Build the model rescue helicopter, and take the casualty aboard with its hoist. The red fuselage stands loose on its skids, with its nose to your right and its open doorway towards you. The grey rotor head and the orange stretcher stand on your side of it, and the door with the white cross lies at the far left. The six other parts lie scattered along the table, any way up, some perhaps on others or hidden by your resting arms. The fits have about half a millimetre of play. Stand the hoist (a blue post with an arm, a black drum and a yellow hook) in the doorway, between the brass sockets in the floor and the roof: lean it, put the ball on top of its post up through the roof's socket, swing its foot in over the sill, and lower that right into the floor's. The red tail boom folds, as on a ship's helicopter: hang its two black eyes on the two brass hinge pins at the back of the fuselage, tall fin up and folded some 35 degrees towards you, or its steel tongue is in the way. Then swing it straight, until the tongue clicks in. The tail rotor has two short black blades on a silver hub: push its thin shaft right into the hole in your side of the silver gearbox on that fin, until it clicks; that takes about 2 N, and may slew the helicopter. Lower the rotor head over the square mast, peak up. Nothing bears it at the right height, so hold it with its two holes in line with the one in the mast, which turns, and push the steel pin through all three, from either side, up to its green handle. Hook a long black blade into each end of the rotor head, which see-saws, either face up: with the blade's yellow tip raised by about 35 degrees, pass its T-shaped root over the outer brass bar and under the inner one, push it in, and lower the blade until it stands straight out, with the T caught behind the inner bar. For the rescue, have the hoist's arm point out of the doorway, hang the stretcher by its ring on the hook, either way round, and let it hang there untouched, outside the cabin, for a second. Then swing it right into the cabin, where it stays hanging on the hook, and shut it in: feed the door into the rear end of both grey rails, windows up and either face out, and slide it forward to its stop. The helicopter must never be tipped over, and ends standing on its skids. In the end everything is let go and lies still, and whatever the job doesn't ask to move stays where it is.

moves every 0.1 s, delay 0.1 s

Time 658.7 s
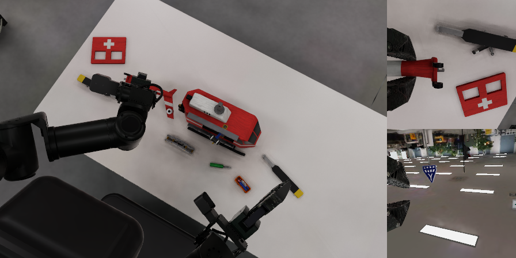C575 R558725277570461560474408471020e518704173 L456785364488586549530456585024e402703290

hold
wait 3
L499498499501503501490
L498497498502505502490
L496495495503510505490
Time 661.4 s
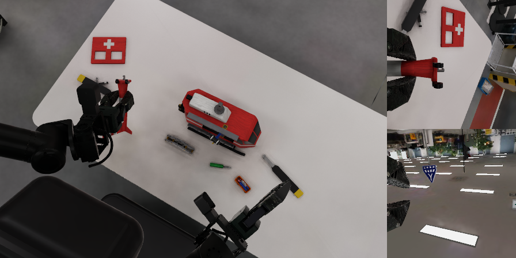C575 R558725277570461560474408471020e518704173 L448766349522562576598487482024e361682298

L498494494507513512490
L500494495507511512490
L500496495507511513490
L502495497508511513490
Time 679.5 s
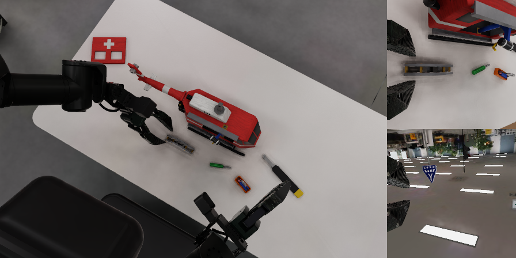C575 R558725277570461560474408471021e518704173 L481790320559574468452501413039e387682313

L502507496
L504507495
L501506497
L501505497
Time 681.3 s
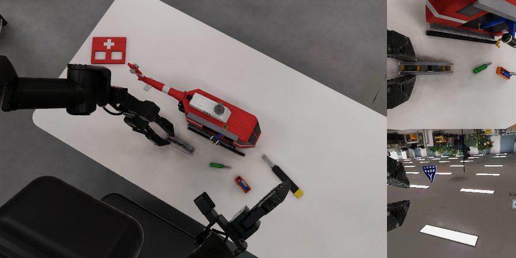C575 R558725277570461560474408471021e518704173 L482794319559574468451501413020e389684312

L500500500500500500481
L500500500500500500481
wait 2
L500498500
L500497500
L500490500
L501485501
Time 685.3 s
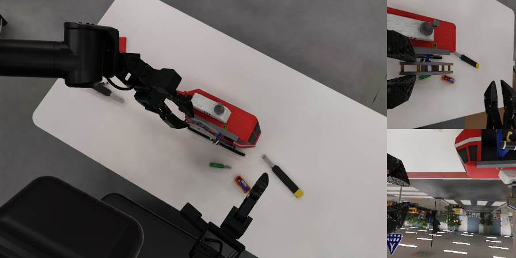C575 R546744285555525580510403523026e537695171 L499739319559574468453499411020e383663323

R494508506491495505506 L516483513
R491513507487494507506e514493506 L518491523
R495505506493496504500e507496502 L514494520
R496505505494497504500 L513500521
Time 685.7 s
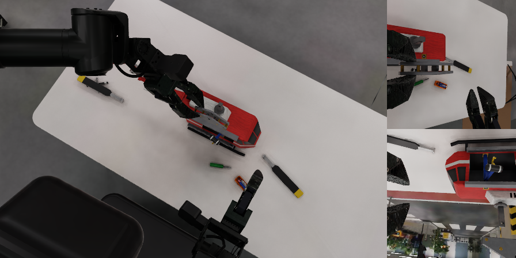C575 R543748287547539579515408537031e543692174 L505733325560574469453500412020e389662325

R493512505489495507500 L515506526
R494507507492495505500 L513506524
R495506508491495505500 L509510517
R490514506487494508500 L508515514
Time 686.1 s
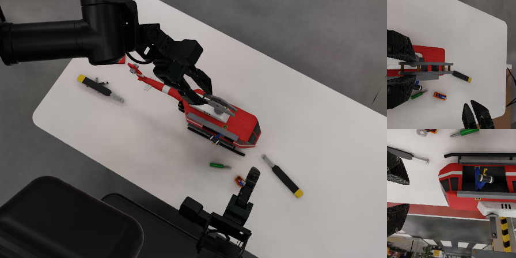C575 R539754288537556574521417552031e547690177 L511735333560574469453501412020e395663325

R491511510487493508500e512494511 L504516509e509511496
R491513510486493508500e511494512 L500515502e503511496
R493512510486494508500 L500508498
R494512510487494508500 L500503499
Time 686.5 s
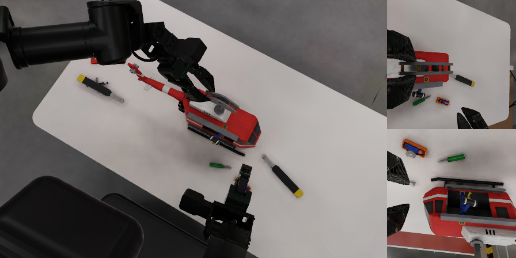C575 R533761290521575562526434571031e552688182 L511740335560574469453500412020e398666325

R494511512487493508500
R494512511486493508500
R495511513487494508500
R493512513487494508500
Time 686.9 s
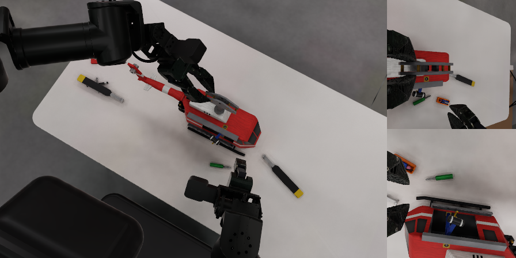C575 R529768293504589546525455586031e555687191 L511740336560574469453500412020e398666324

R492512512487494508500
R491512513487494509500
R492512513488494508500
R494510512489495507500
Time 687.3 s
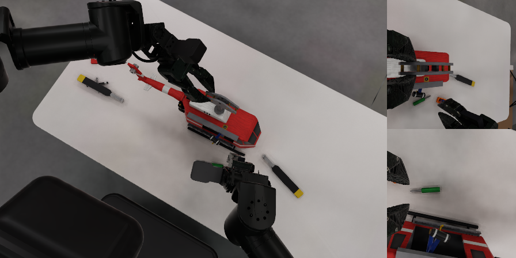C575 R524775295488596526521476595031e555687201 L511740336560574469453500412020e398666324

R496507509492496505500
R497506508494497504500
R495506505493497504500
R495505505494497503500
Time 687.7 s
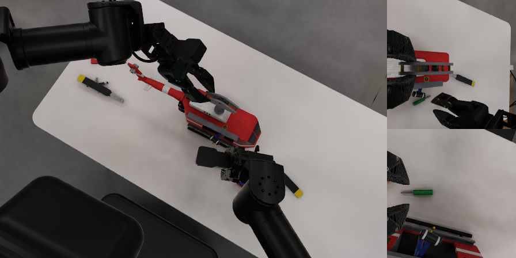C575 R522778297480597514517489598031e554688209 L511740336560574469453500412020e398666324

R496504506495498503500
R496504504496498503500
R497504504496498503500
R496505503495498503500
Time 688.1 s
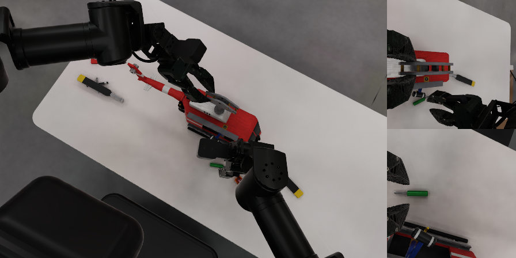C575 R520780298476597507514497599031e552688215 L511740336560574469453500412020e398666324

R498503503497499502500
R498501502
hold
hold
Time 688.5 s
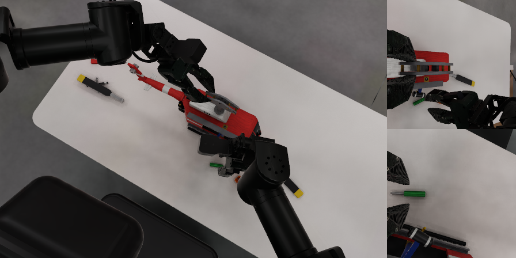C575 R520781299474596504514499599031e551688218 L511740336560574469453500412020e398666324

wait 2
R499504500 L500501500
R497508500
R495516500500502499500 L500502500
R492522500500503499500 L500503500501501499490
R492522498 L499503500
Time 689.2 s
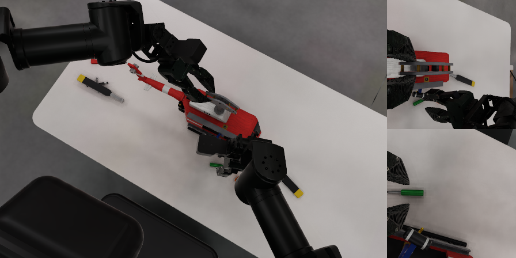C575 R518786300475597505516499599031e549690219 L512741336560574469452501412020e398666324

R493519499499502500500 L498503500
R495516500 L498503501
R496514500 L499503501
R498510500 L499503501
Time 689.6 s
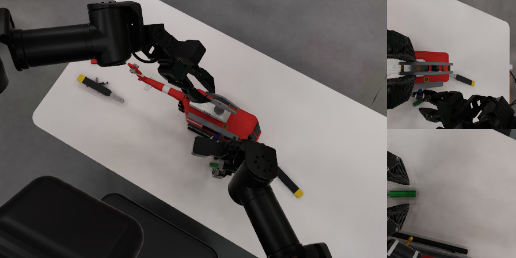C575 R516793300475597505518500598031e546692220 L511741336560574469452502412020e398667324

R498506500 L500502500
R499503500501500500469 L500502499
R500502500501500500469 L500503499
R501501499500500500477 L500503500
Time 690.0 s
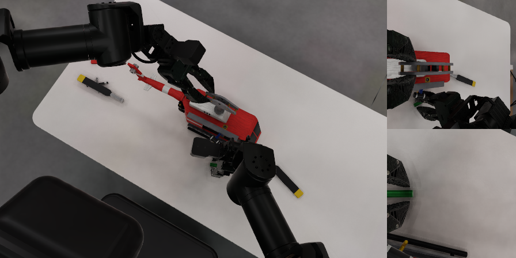C575 R515794300474597505517499598011e545693221 L511742336560574469452501412020e398667324

R502501499500500500490 L500503500
R502499499500500500489 L500502500
R502498499500500499489 L500502500
R500492497
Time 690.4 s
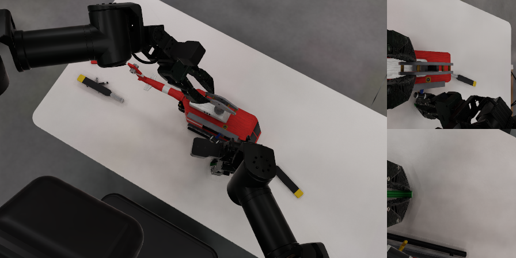C575 R516794300475597505517499598011e545692220 L511743336560574469452501412020e398667324

R498487495
R498486493
R499488494
R499490494
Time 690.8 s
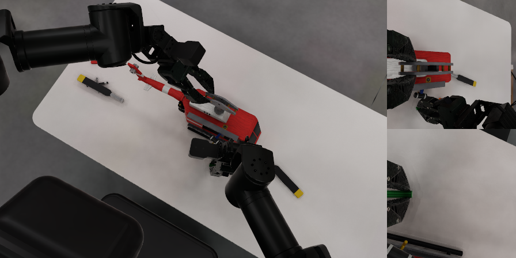C575 R514789298475597505517499599011e547692218 L511743336560574469452501412020e398667324

R500492495
R500493496
R500496497
R500496497
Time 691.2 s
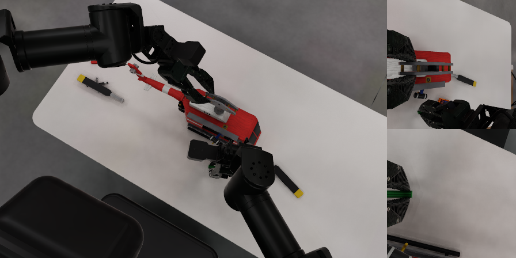C575 R513786296475597505517499599011e548691216 L511743336560574469452501412020e398667324

R500495496
R500494496
R501496498
R501498499
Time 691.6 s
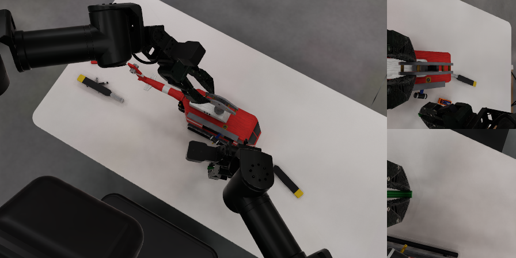C575 R513784295475597505517499599011e549691215 L511743336560574469452501412021e398667324

hold
hold
R502500499
R502500499
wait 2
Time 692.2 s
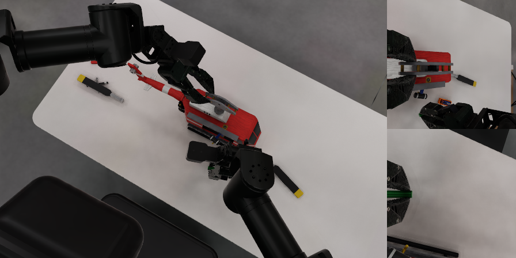C575 R513784295475597505517499599011e550691214 L511743336560574469452501412021e398667324

hold
R500494499 L500502500
R499487499 L500504500
R502475498501500501490 L500508500
R505467498503500501490 L500511500
R506476500 L500509500
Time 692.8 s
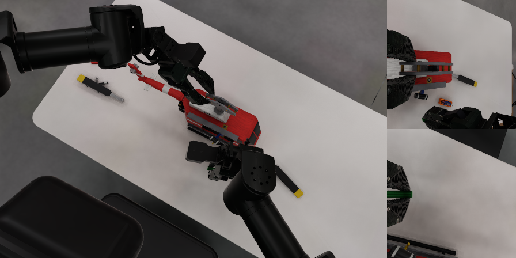C575 R514775294474596507517498598011e552689212 L512746336560573469452502412021e399668323

R510478498504501501490 L499508500
R516473497506502503490 L500508500
R519475498506502502490 L500509500
R519476497506502502490 L500506500
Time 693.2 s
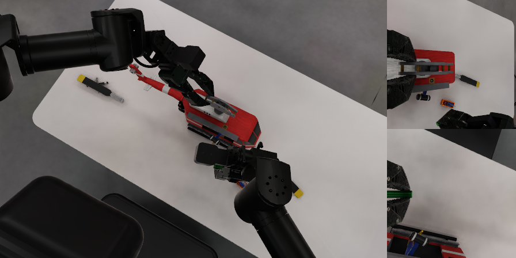C575 R519766293472595514519492598011e558684205 L512749336560574469452502412021e399670323

R519473497507501503490 L500504500
R521476497507502502490 L500503500
R521476497507502502490
R520474496507502503490
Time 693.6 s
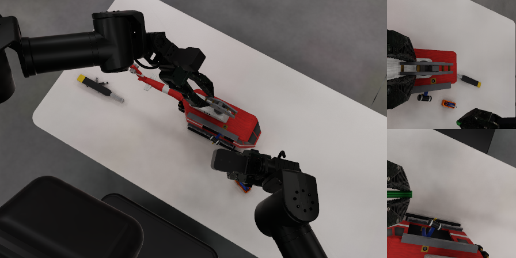C575 R525755292468592523522483596011e563678196 L512750336560574469452501412021e400670323

R521476497506502502490
R521476496507502502490
R521473497508502503490
R522476496506502502490
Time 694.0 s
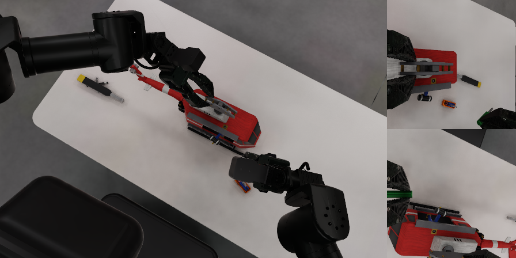C575 R533744292465587534525474593011e566670187 L512750336560574469452501412021e400670322

R521476496506502502490
R521473497507502503490
R522476497506502502490
R523477498506503502490
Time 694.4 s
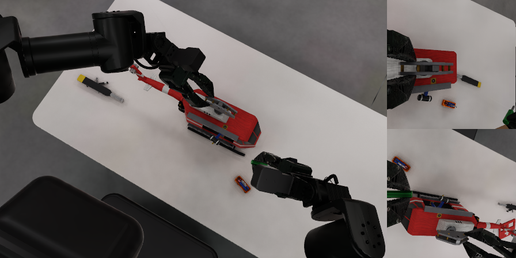C575 R541734291463582542528467590011e569660180 L512750336560574469452501412021e400670322

R523475499507505504490
R518484504503509507490
R511495508499511509490
R501501515498512512490
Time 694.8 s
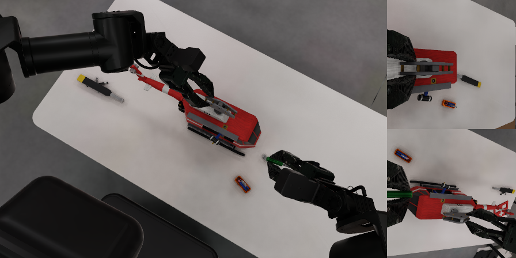C575 R547727292460577550541466585011e570655177 L512750336560574469452501412021e400670322

R498503518497513513490e495524508
R497503520497514513490e494526510
R495503520497514513490
R496504519497513513490
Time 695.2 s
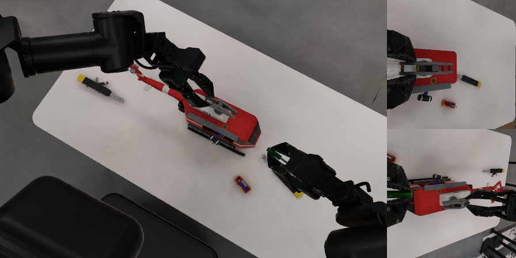C575 R547729298457572554562480576011e568663180 L512750336560574469452501412021e400670322

R497502520498513513490
R498502521498514512490
R497503520497514512490
R496502520497513513490
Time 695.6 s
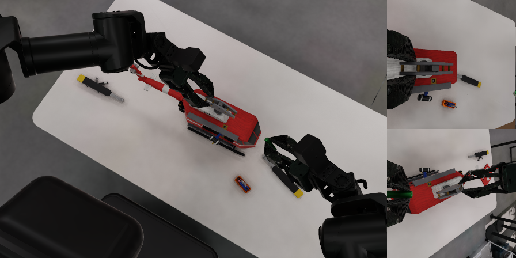C575 R546732305456568559578496562011e566670184 L512750336560574469452501412021e400670322

R497502521497513513490
R498502521497514512490
R497502521498514512490
R497502520498513513490
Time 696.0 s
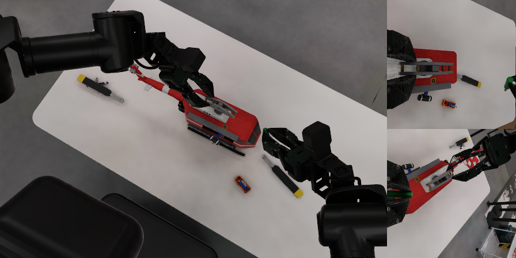C575 R545733312457563564588514545011e562677189 L512750336560574469452501412021e400670322

R497503519497513513490
R497503520497514513490
R497502521497514513490
R496503520496513513490
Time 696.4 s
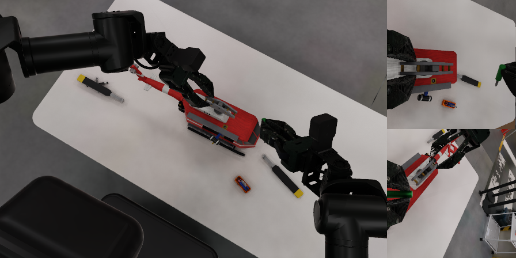C575 R545735319459559569591532526011e558684196 L512750336560574469452501412021e400670322

R495502521495512513490
R493502525493510512490
R491502527491509512490
R489499530490509512490
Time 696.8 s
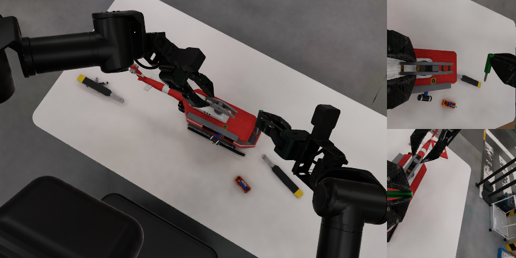C575 R542739326460561568587549507011e553689207 L512750336560574469452501412021e400670322

R489498531490508511490
R488498531490507512490
R488498531489508512490
R487498531489508512490
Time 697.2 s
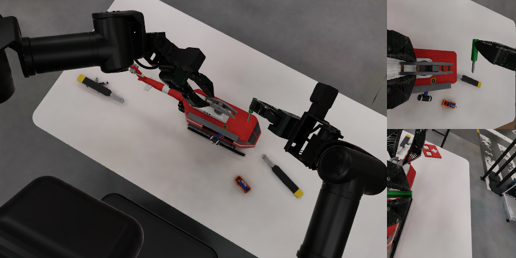C575 R539741336458567562578562487011e548688224 L512750336560574469452501412021e400670322

R485498532490507512490
R484500529491506510490e495477538
R484500525493505508490e498478530
R490503517495503505490
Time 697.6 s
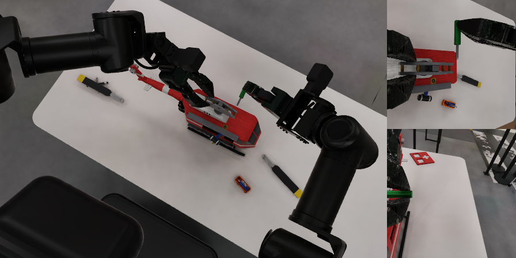C575 R534743346454568557566569471011e544682239 L512750336560574469452501412021e400670322

R489502511497502503490
R488502508
R488503506
R490504503
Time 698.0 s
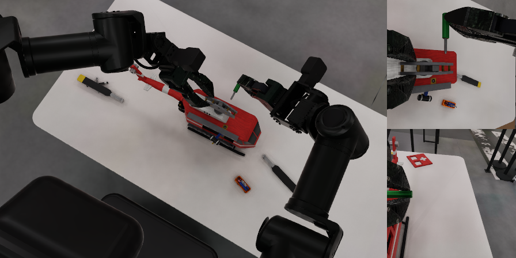C575 R530744349453568556564570468011e543679244 L512750336560574469452501412021e400670322

R491505502e503499499
R492503503e504497499
R498507496
R497503497
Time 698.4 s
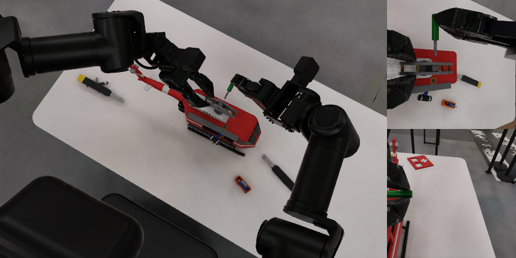C575 R527745349453568556564570468012e543680243 L512750336560574469452501412021e400670322

R495501498
R498501499
hold
hold
